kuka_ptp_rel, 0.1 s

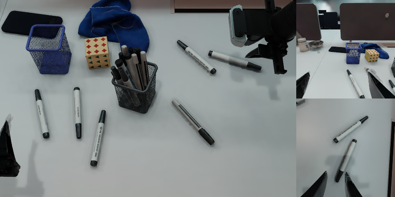R joints 2 120 111 -63 -23 -90, 471 -215 104, 21 40 -89, 97 2 24, 29. L joints 1 2 1 4 2 0, 247 291 159, 100 -3 -1, -3 -100 1, 88. Camera -24 -16 687, 53 3 -85, 1 -100 -2

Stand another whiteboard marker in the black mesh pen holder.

R: PTP_REL {A1 -2.49, A2 1.55, A3 -0.15, A4 0.78, A5 -3.02, A6 3.21}
R: GRIP(30.1)
